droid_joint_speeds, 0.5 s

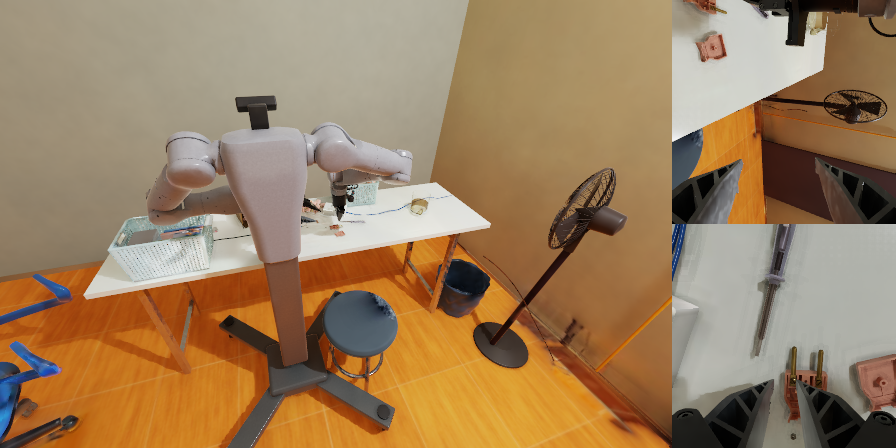R joints -76 -22 46 -106 164 -34 -66, 302 -318 43, 1 -1 -100, -100 7 -1, 14. L joints 55 -54 -5 -117 -131 19 22, 154 -176 172, -17 -89 -43, 1 -44 90, 48. Camera -785 19 783, 79 -24 -56, -28 -96 0

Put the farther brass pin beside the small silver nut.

[-0.13, 0.01, 0.13, -0.01, -0.02, 0.02, -0.02, 0.83, 0.00, 0.00, 0.00, 0.00, 0.00, 0.00, 0.00, 0.38]
